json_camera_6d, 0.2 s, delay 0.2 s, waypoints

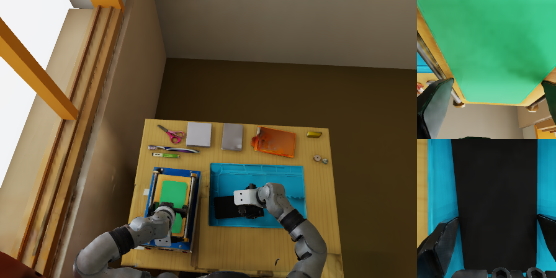R 131 230 1069, -37 41 84, -5 -91 42, 76. L -117 210 963, 5 -10 99, -99 -9 5, 81. Camera 1086, 0 -42 -91
{"right": {"position": [0.131, 0.230, 1.069], "rotation": [-0.929, -0.112, -0.351, -0.049, -0.907, 0.419], "gripper": 0.076}, "left": {"position": [-0.117, 0.210, 0.963], "rotation": [-0.088, 0.991, 0.103, -0.995, -0.093, 0.046], "gripper": 0.081}}

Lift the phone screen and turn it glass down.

{"right": {"position": [0.112, 0.209, 1.003], "rotation": [-0.781, -0.417, -0.465, 0.053, -0.787, 0.615], "gripper": 0.066}, "left": {"position": [-0.109, 0.203, 0.940], "rotation": [-0.072, 0.993, 0.089, -0.996, -0.077, 0.051], "gripper": 0.081}}
